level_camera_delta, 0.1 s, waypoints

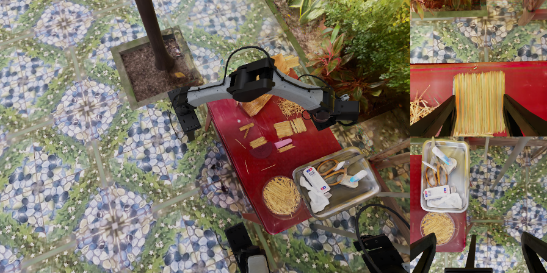R 419 568 -159, 40 90 17, 40 -1 -92, 98. L 472 819 291, 45 87 19, 38 0 -92, 54. Camera 876, 0 97 25, 100 0 0

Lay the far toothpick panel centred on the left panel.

R500500500 L499503502500500500496
